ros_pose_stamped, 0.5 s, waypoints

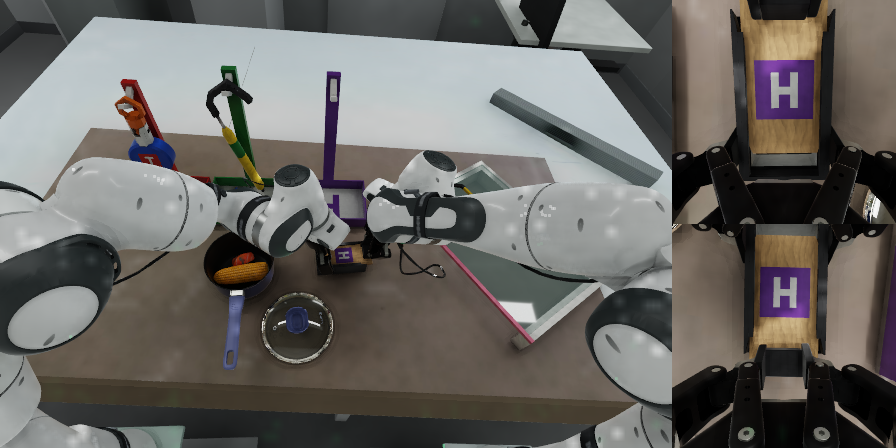R 483 -106 56, -4 29 -96, 99 17 1, 32. L 469 -7 20, 2 -24 -97, -99 -14 1, 75. Camera 5 0 851, 57 -2 -82, 4 -100 5
right_pose: {position: {x: 0.4830, y: -0.1059, z: 0.0560}, orientation: {x: -0.636, y: -0.757, z: -0.102, w: 0.110}}
right_gripper: {position: 0.0323}
left_pose: {position: {x: 0.4685, y: -0.0065, z: 0.0201}, orientation: {x: 0.751, y: -0.650, z: 0.086, w: 0.082}}
left_gripper: {position: 0.0753}

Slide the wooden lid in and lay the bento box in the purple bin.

right_pose: {position: {x: 0.4771, y: -0.0551, z: 0.0515}, orientation: {x: -0.636, y: -0.751, z: -0.113, w: 0.135}}
right_gripper: {position: 0.0008}
left_pose: {position: {x: 0.4693, y: -0.0131, z: 0.0206}, orientation: {x: 0.751, y: -0.647, z: 0.098, w: 0.085}}
left_gripper: {position: 0.0348}
